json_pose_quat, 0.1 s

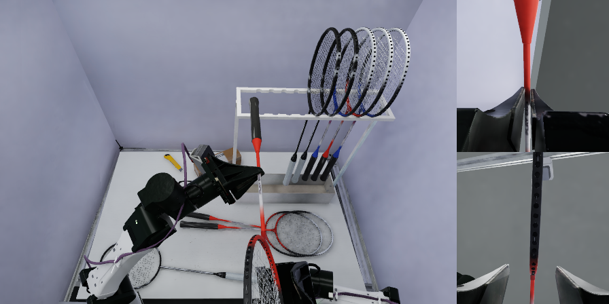R -11 -94 625, -44 33 83, 1 -93 37, 52. L 189 -63 674, 49 -83 26, 13 37 92, 7. Camera -124 -2 1129, 62 0 -78, 2 -100 2
{"right": {"position": [-0.011, -0.094, 0.625], "rotation": [0.051, 0.223, -0.184, -0.956], "gripper": 0.052}, "left": {"position": [0.189, -0.063, 0.674], "rotation": [0.790, 0.555, 0.246, 0.092], "gripper": 0.007}}

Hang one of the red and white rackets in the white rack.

{"right": {"position": [-0.024, -0.086, 0.653], "rotation": [0.060, 0.226, -0.186, -0.954], "gripper": 0.036}, "left": {"position": [0.190, -0.065, 0.672], "rotation": [0.787, 0.558, 0.246, 0.091], "gripper": 0.000}}
